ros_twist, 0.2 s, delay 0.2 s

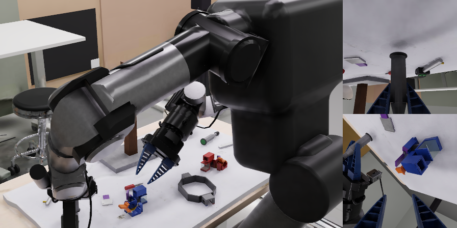R 283 142 102, -8 84 -53, -59 -47 -66, 38. L 395 301 65, 56 -43 -71, 61 79 1, 20. Camera -554 884 768, 65 -65 -40, -71 -70 0

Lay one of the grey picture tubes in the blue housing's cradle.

right_twist: {linear: {x: 0.000, y: 0.000, z: 0.000}, angular: {x: 0.00, y: 0.00, z: 0.00}}
right_gripper: {position: 0.039}
left_twist: {linear: {x: -0.026, y: -0.006, z: 0.017}, angular: {x: 0.24, y: -0.18, z: -0.22}}
left_gripper: {position: 0.000}
